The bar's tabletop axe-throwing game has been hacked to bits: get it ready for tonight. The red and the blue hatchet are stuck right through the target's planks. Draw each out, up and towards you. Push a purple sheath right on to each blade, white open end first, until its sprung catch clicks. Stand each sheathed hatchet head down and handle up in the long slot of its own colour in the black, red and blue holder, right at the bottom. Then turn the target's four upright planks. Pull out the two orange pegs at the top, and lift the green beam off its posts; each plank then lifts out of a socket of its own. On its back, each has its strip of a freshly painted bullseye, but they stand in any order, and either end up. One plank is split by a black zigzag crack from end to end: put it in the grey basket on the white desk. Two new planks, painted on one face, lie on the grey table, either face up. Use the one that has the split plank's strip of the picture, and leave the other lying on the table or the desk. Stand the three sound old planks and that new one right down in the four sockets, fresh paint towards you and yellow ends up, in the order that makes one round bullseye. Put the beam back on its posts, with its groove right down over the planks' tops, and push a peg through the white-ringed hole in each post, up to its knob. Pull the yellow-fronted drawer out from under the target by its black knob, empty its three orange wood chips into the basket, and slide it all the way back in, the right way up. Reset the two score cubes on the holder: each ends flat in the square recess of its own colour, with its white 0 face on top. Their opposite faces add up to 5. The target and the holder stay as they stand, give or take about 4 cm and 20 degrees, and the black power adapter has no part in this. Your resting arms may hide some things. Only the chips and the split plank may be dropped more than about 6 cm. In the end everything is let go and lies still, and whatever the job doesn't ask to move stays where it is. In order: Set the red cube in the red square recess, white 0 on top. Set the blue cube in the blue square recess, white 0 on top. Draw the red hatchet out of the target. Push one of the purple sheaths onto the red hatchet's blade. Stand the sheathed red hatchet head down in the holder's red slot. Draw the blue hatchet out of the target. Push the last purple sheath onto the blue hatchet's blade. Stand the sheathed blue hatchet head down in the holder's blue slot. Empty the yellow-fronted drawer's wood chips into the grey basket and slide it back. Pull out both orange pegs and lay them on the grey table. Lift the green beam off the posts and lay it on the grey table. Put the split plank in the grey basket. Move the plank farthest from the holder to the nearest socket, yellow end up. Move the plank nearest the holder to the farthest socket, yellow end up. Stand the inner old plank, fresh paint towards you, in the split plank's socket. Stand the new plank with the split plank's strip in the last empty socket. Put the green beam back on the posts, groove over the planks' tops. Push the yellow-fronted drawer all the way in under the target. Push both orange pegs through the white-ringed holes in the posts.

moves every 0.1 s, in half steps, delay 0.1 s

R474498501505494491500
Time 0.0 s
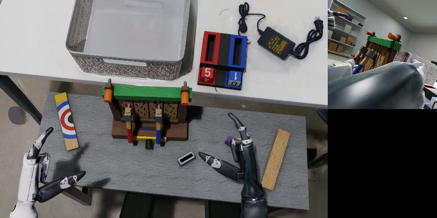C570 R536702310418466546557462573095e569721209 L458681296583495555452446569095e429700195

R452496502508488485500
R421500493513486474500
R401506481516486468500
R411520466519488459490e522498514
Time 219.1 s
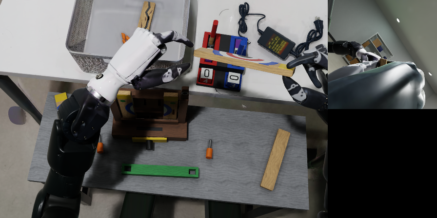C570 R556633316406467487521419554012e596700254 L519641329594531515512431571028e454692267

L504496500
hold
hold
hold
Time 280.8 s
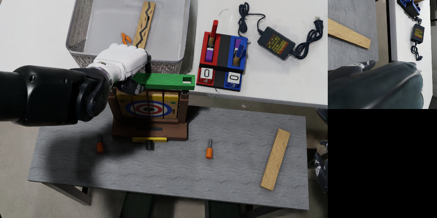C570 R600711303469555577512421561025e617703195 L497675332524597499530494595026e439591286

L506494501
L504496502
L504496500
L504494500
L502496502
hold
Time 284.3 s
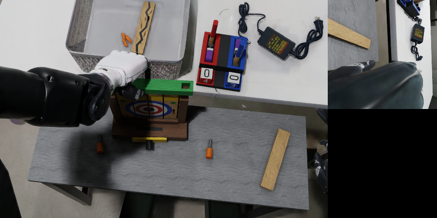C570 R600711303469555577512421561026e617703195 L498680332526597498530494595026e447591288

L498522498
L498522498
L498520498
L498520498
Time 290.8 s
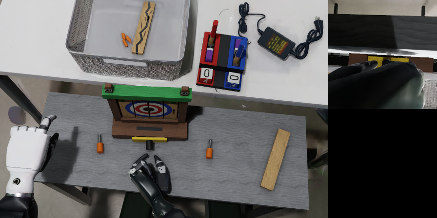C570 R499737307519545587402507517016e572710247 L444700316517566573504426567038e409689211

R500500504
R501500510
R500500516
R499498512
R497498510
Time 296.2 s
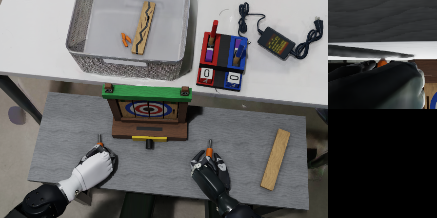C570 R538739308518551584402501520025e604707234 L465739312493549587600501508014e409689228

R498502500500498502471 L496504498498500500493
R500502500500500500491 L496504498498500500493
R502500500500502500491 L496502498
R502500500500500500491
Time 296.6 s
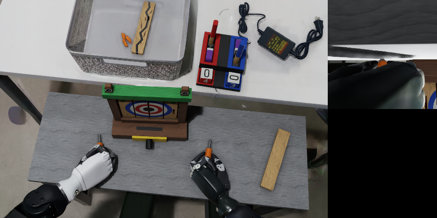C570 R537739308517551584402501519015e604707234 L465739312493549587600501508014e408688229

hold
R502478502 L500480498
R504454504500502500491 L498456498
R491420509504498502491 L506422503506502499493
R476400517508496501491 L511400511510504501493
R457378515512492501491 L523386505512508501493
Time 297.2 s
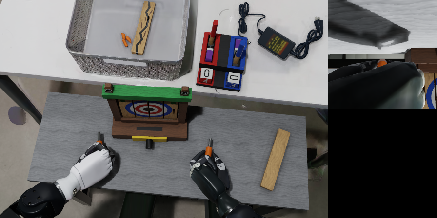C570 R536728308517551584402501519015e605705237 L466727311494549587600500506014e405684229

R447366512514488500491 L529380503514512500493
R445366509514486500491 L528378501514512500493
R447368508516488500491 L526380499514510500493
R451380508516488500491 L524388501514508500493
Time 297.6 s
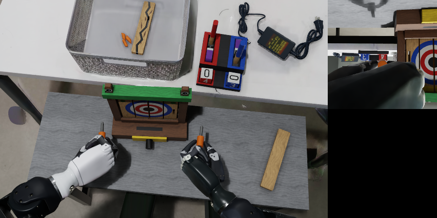C570 R527706309512545588401502513015e603700248 L472705311500543590600500499014e399676233

R451388508516488500491e478440591 L525394503514508500493e473436547
R460402517516490500491e485430592 L522406514514508502493e477432557
R466402532518490500491 L519412522515508504493
R480432539514494500491 L512442531510504501493
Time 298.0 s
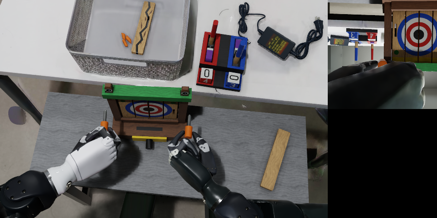C570 R520689311507539592400501506015e600692261 L475688313504536593600502495014e396667241

R492464535508498499491 L506470534508504499493
R498488520e505460530 L501490522e499478524
R499494508e507468523 L501492510e496480517
R501486508 L502494502
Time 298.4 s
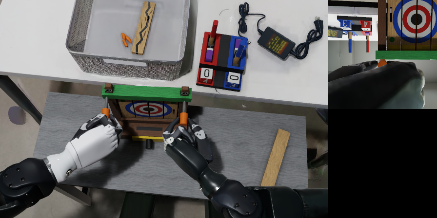C570 R518686315505537593400502505015e599686266 L477685316506534594600502493014e396664245

R503488506 L500494504
R502496504 L500496502
R502498502 L500496502
L500496502
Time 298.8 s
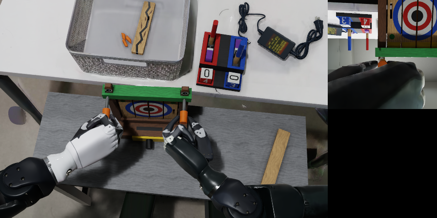C570 R518685315505536593400502505015e600684268 L477685316506533594600501493014e395663246

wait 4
R503498506502498500491 L501500506500504500493
R503498512504494500491 L501498510502512502493
R502498514 L500498514502510502493
R504500514e508472515 L498498516
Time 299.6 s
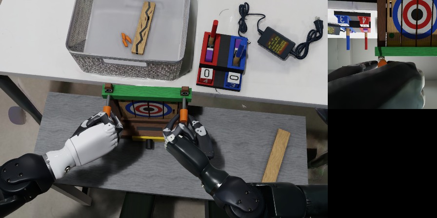C570 R519685317503535594400502503015e601683268 L476685318510533594599502489014e395662247

R501498506e504476516 L501500508e499486512
R501492506 L502500502e499488508
R500492504
hold
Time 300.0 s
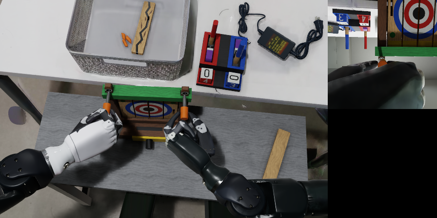C570 R519684317503534594400502502015e602680270 L477684319511532594599502488014e395660248

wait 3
R502498498
R500500502 L500500504
R501502508 L503500506
R501500508e503484508 L503500506
R499498508e503482510 L503500506
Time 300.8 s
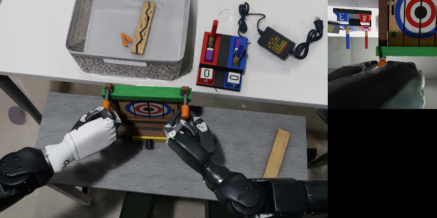C570 R519685318503535594400501503015e602680270 L476684320510532594599502489014e395659249

R499496508 L503500508e499488512
R501496510 L503502508e501488512
R501500508 L503498508
R499500508 L501500508
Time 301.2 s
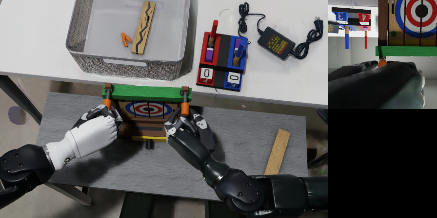C570 R519684320503534594400502503015e602678271 L477684322510532594599502488014e395658251

R499498512 L503500510
R500498514 L503500512500500498492
R500496514 L504500516
R501498510 L503502510
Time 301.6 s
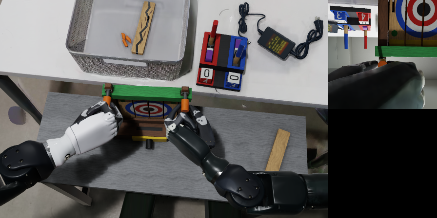C570 R519684322504534594400502503015e602677272 L477684324510532594599502489014e396658252

R501498510 L503502510
R502498514 L503500512
R500498516 L504500516e504492514
R500498514 L504500514e504490514
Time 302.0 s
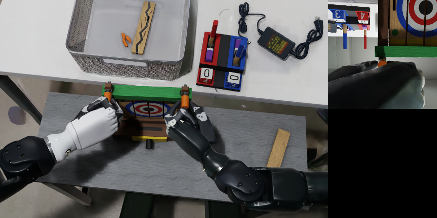C570 R519684325503534594400502503015e602676272 L477684326510532594599502489014e397658253

R501498512 L501500510
R499498512 L503500508
R499498508 L503500506
R500500500 L500500500
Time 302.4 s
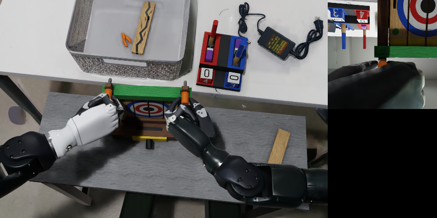C570 R519684326503534594400502503015e602676272 L477684327511532594599502488014e397657255

R500500500 L500500500
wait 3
R502500500 L502500498
R502500498
R502500498500500500523 L502500496500500500525
R502500498500500500523 L502500498500500500525
R502500500500500500511 L500500498500500500511
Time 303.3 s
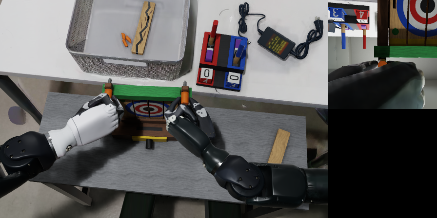C570 R519684326503534594400502502024e602676272 L477684327511533594599502488025e397657255

hold
R497498474 L497498474
R494496448 L496494450
R508500447491502511500 L496494448494494487500
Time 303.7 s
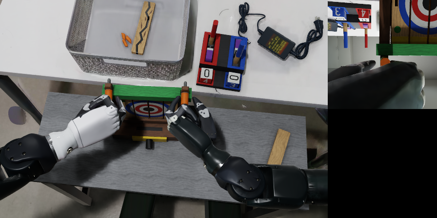C570 R520682323504533594400502504025e603677271 L478683323512532594599501488026e396657253

R526508461484506522500 L493496459489488475500
R539514475481508528500 L491504471484484468500
R548524480479510531500 L487510479482482464500
R563530485478512537500 L482518488482480464500
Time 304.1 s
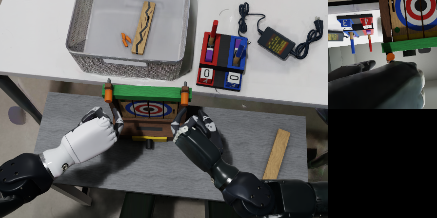C570 R526683317501543590402484509025e607681265 L477682317509538592598480498026e395660246

R573534483477514541500 L483524492482478464500
R603544484476522549500 L479530492482478464500
R623552484474524555500e558568358 L475534495480478464500e519566441
R641568479475528557500e553568337 L473538493480480464500e525572435
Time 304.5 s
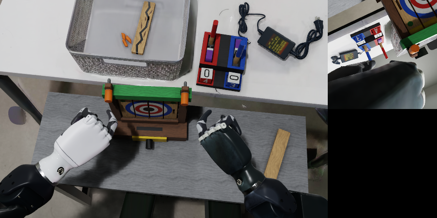C570 R542684317492552585416451522025e616689249 L473685317507547588589457517026e396669239

R645588469471530560500 L473542491479480462500
R631598470469528560500 L469544494479478460500
R622588476473526560500e493552356 L468540498481476458500e537562437
R607588471471524564500 L462536500480474454500e546568432
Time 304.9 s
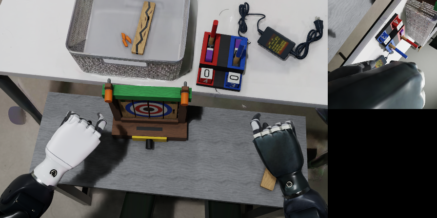C570 R568694315481558579451424543025e621698224 L467691317509556582570438535026e401680228

R599586468471524566500 L456534499480472446500
R602574462479526559500e470530397 L438532501479466444500
R610562457484530554500e460530398 L420528503478460446500
R582560448487524544500 L419526495482464454500e555546435
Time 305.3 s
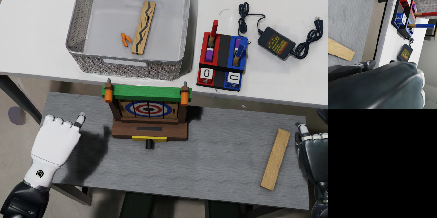C570 R590704311468556576495419558025e618703206 L456697318516564575532425558026e409690217

R563550450491520527500 L426524487485468461500e561548434
R538528465495512513500e466516452 L447526480489476471500
R520518478496506504500e460522468 L466522482492486483500
R499518488496502504500 L483512490497494492500
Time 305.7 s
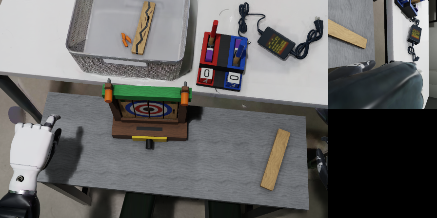C570 R601709304470555578510421560025e614706195 L445700316517566573506426567026e417696209

R491514493 L493506495e515510490
R496506496 Le515510494
R496502498
R496502498
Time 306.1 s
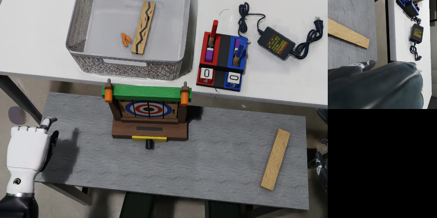C570 R600711304469555577511421561025e611707194 L445700316518566573504425566026e418697207

R496502498
hold
hold
hold
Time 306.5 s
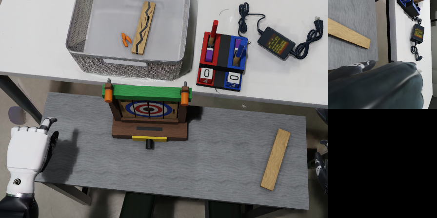C570 R600711304469556577511422561025e611708194 L445701316517566573504425566026e418697207

hold
hold
hold
hold
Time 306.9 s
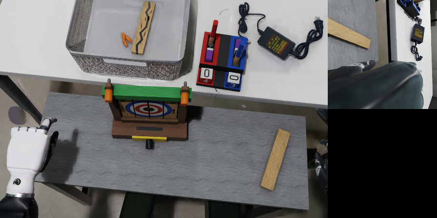C570 R600711304469556577511422561025e611708194 L445701316517566573504425566026e418697207

hold
hold
hold
hold
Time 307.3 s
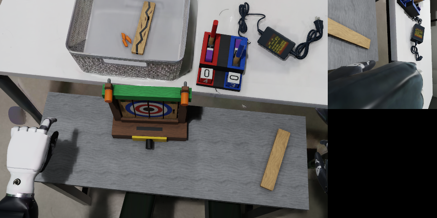C570 R600711304469556577511422561025e611708194 L445701316517566573504425566026e418697207

hold
hold
hold
hold
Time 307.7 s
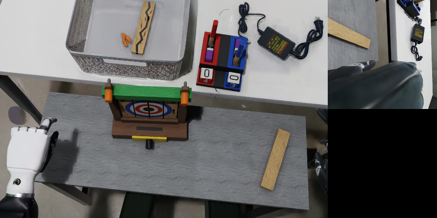C570 R600711304469556577511422561025e611708194 L445701316517566573504425566026e418697207

done
